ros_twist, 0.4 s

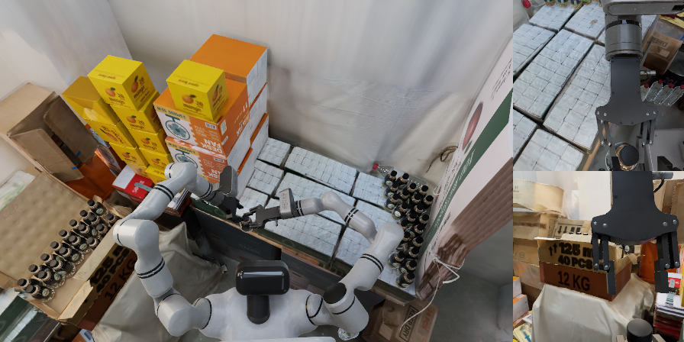R 339 32 212, 0 92 -39, 100 0 0, 34. L 336 62 278, 0 -47 -88, -100 0 0, 46. Camera -141 -12 1303, 54 1 -84, -3 -100 -2

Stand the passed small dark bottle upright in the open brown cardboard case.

right_twist: {linear: {x: -0.001, y: -0.001, z: 0.001}, angular: {x: 0.00, y: 0.00, z: 0.00}}
right_gripper: {position: 0.000}
left_twist: {linear: {x: -0.001, y: -0.012, z: -0.028}, angular: {x: 0.00, y: 0.00, z: 0.00}}
left_gripper: {position: 0.046}
